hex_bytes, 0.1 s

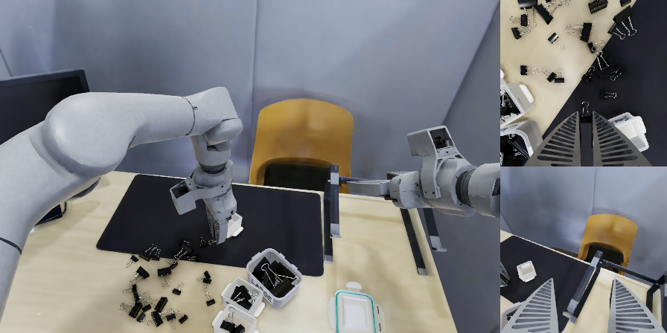R 274 510 553, -26 64 72, 94 0 33, 88. L -55 730 573, 2 100 1, -47 0 88, 17. Camera 800, 2 65 76, 100 -3 0

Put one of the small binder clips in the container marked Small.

8008008008008008003F980180F7F87F37FF7F7EE4
